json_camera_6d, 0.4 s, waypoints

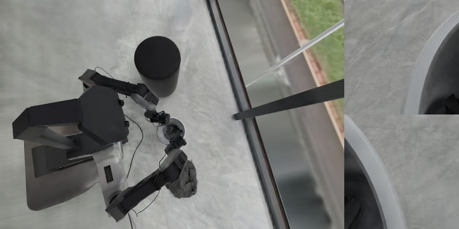R 25 235 954, 16 12 98, 29 94 -16, 78. L -33 30 990, 48 0 87, 28 95 -16, 60. Camera 1205, 0 -17 -99
{"right": {"position": [0.025, 0.235, 0.954], "rotation": [0.944, -0.308, -0.121, 0.288, 0.944, -0.160], "gripper": 0.078}, "left": {"position": [-0.033, 0.030, 0.990], "rotation": [0.827, -0.326, -0.457, 0.284, 0.945, -0.160], "gripper": 0.060}}

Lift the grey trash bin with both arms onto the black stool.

{"right": {"position": [0.025, 0.235, 0.954], "rotation": [0.944, -0.307, -0.120, 0.287, 0.944, -0.161], "gripper": 0.001}, "left": {"position": [-0.032, 0.031, 0.990], "rotation": [0.828, -0.328, -0.456, 0.282, 0.945, -0.168], "gripper": 0.000}}
